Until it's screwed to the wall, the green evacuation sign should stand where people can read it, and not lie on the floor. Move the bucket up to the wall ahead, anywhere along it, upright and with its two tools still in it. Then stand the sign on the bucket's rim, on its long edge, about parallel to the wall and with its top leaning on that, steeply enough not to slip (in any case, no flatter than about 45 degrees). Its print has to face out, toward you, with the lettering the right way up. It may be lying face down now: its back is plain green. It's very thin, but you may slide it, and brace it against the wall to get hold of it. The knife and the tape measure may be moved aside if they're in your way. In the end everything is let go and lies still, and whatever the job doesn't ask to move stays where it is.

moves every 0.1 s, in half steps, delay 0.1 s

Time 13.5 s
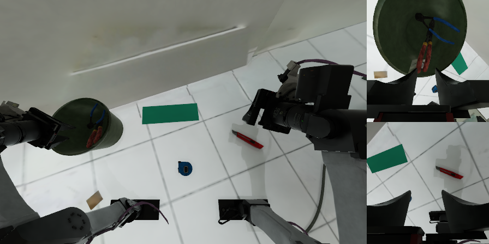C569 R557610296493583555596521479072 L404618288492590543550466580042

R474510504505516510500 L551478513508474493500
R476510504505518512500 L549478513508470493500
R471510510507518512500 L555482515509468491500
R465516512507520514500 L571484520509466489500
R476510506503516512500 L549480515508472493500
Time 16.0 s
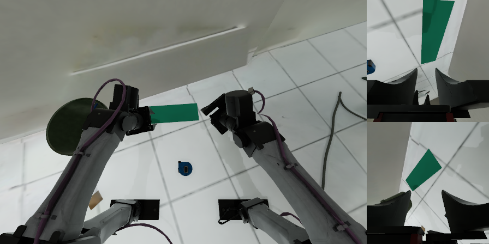C569 R524634311480572567559563450072 L469638306503593536480465592042

R467536514495518518500 L521566513492492498500
R465534518497520520500 L523566515492494498500
R467532514497518520500 L521562513492496498500
R467536514497518520500 L521566513490496497500
R465538518497518522500 L525568516492496496500
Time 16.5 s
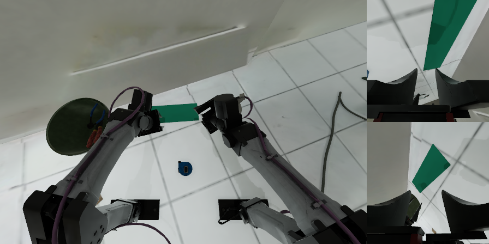C569 R517640314477570568546569445072 L474653308504596529478473594042

R467536516495516518500 L523560511492498496500
R465544516493516520500 L524558507492498496500
R460546524497518522500 L523554511492498496500
R460552526495516522500 L517548513496498496500
R469556520493514518500 L509536513
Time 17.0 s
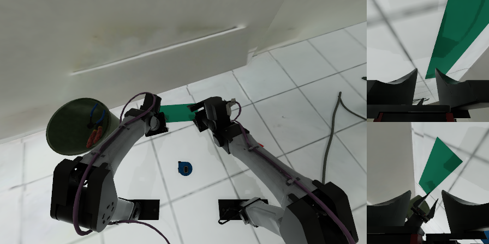C569 R508649320472567569530575441072 L478667310504597522477479595042

R479542515493512512500 L503518512
R483534511496508508500 L499514512500498498500
R487528513498506504500 L497514512
R489526515 L497514514
R491522513 L497508518
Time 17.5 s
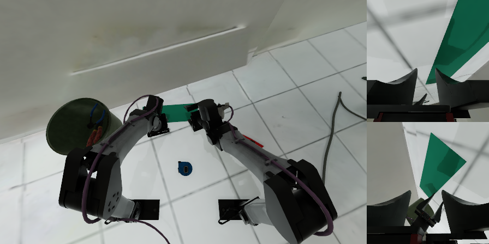C569 R505656322472568568525574437072 L479671310504598521477481595042

R491510513 L497502516
R491500511 L497504518504496498500
R491494511 L497506520504496498500
R493492512 L495510520
R493492512 L493512520
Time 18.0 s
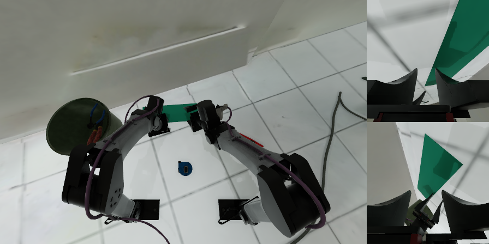C569 R505658322472568567525573436072 L479672312505597522476480595042

R493492512 L493512516
R493490512 L491512513
R493490510 L491512511
R495488510 L491512511
R498490508 L491512511
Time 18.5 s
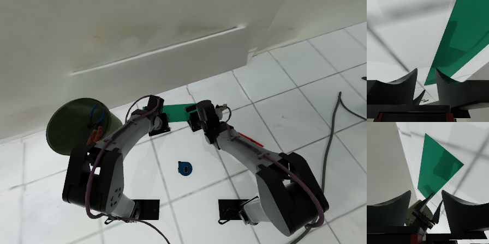C569 R504658323473568568525574437072 L479672312506597522476480595042

R500494504 L489512511
L489512511
L491512511
L491512511
R496500506 L494512504500500500484
R493502512 L498512498500502500484
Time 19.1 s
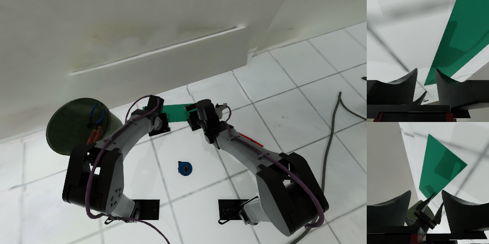C569 R504657324473567569524574438072 L480673312506597522476480595031

R493506514 L492512507500498502491
R493510514 L485510519
R493510514 L478510529502494502500
R493506514 L476508537502492502500
R493506514 L469508540502490504500
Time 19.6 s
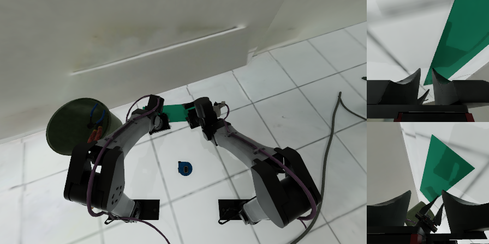C569 R503658328473567569524574437072 L480673314508597523475480595026

R493506516 L465508544504490504500
R493508516 L463508544504490506500
R493508514 L459508546504488506500
R493508514 L459508548503490508500
R493508514 L457508545503492508500
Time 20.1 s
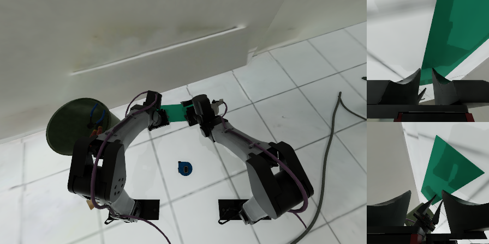C569 R501659331473567569524574438072 L478673320508597524472479594026

R493510514 L457506545503494508500
R495510512 L455506545503494510500
R495512512 L455506545503496510500
R493510514 L455508543503496510500
R495512514 L455506543503498510500
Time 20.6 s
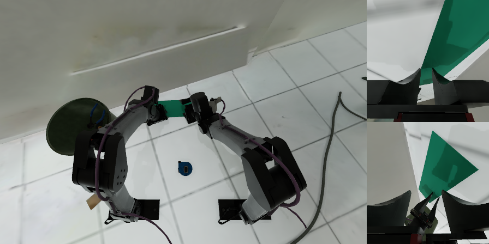C569 R499660335473566570524575438072 L475673327508596526470477593026

R495512514 L453508541501498510500
R495514512 L453508543501498510500
R495514510 L453506543503498510500
R495514510 L451508547505496510500
R495514510 L447508547503496512500
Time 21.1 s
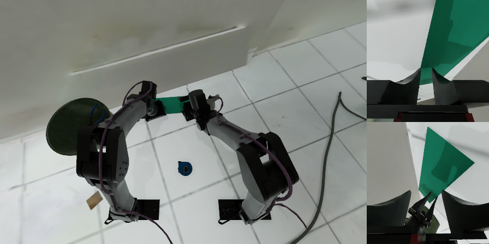C569 R497661338472566570524575439072 L473673333508596526471478593026

R495514512 L449508549503496512500
R495516510 L447508549505496512500
R495516510 L449508547505496512500
R497516510 L449508545503496512500
R495516510 L449502549509496513500
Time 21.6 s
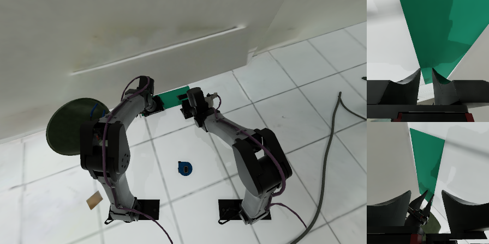C569 R496662341472566570524575439072 L471673339508596526471477593026

R495516512 L447496553515496515500
R497516510496500500500 L446478557519494515500
R497516510 L444460559523492515500
R497516510 L442446561525490516500
R497516510 L442434562525488516500
